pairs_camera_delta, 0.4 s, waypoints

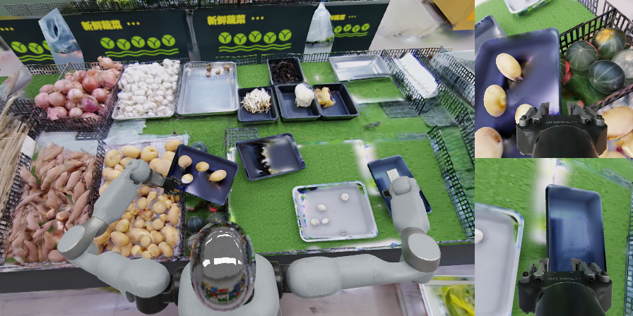R 758 170 1384, 34 16 93, 90 -34 -27, 43. L -260 166 1403, 56 36 75, -35 92 -18, 35. Camera 1363, -1 -53 -85

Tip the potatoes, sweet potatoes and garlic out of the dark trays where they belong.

R: position x=+0 y=+0 z=+0 rotation rx=-0.1 ry=+0.0 rz=-0.1 grip=+1 | L: position x=+3 y=+5 z=+14 rotation rx=-0.2 ry=-0.3 rz=-0.2 grip=+1
